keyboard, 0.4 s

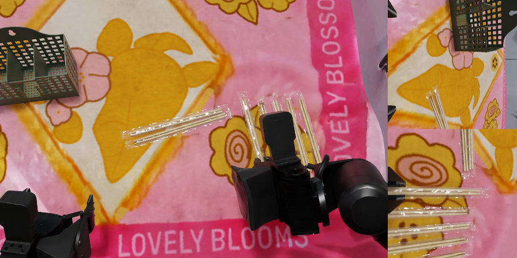R 135 912 202, -11 88 46, 97 0 23, 9. L -235 859 142, 10 61 79, 99 -3 -11, 105. Camera 952, 0 96 29, 100 0 0

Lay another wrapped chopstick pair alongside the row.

R> d6 f7 s5 e1 x9
